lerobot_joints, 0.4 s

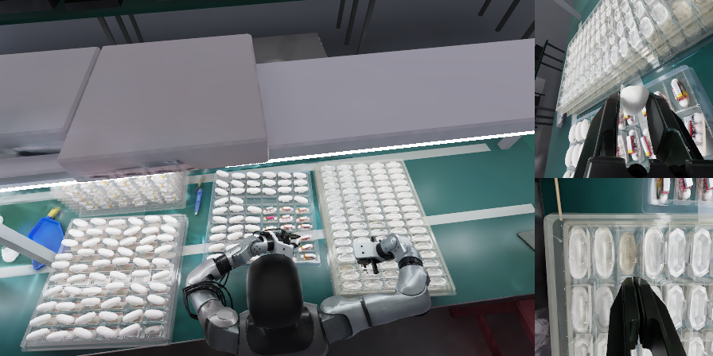R joints -60 -104 80 15 42 -31 68, 194 -296 131, 2 42 -91, 100 -6 0, 0. L joints -67 41 -62 -7 -10 5 -29, 280 -92 150, 18 -89 -43, -71 19 -68, 22. Camera -89 20 1079, 57 -3 -82, -9 -100 -3
{"right_j1.pos": -59.8, "right_j2.pos": -104.2, "right_j3.pos": 80.4, "right_j4.pos": 14.5, "right_j5.pos": 42.0, "right_j6.pos": -30.8, "right_j7.pos": 68.0, "right_grip.pos": 0, "left_j1.pos": -67.0, "left_j2.pos": 41.0, "left_j3.pos": -61.7, "left_j4.pos": -6.9, "left_j5.pos": -10.5, "left_j6.pos": 5.4, "left_j7.pos": -29.0, "left_grip.pos": 27}

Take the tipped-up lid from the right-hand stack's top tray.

{"right_j1.pos": -59.8, "right_j2.pos": -104.2, "right_j3.pos": 80.4, "right_j4.pos": 14.5, "right_j5.pos": 42.0, "right_j6.pos": -30.8, "right_j7.pos": 68.0, "right_grip.pos": 0, "left_j1.pos": -65.2, "left_j2.pos": 65.1, "left_j3.pos": -60.3, "left_j4.pos": -21.0, "left_j5.pos": 16.3, "left_j6.pos": -5.8, "left_j7.pos": -37.7, "left_grip.pos": 19}
